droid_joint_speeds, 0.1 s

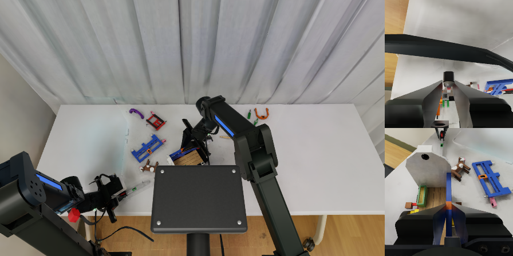R joints 23 155 126 -69 -46 78, 391 53 88, -36 61 -71, 86 52 2, 8. L joints 34 115 29 -5 43 96, 235 268 27, 39 -57 -73, 86 51 6, 14. Camera 21 13 852, 52 1 -85, 2 -100 0

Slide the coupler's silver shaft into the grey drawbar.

[0.00, 0.00, 0.00, 0.00, 0.00, 0.00, 1.00, 0.00, -0.01, -0.01, 0.00, 0.01, -0.01, 1.00]
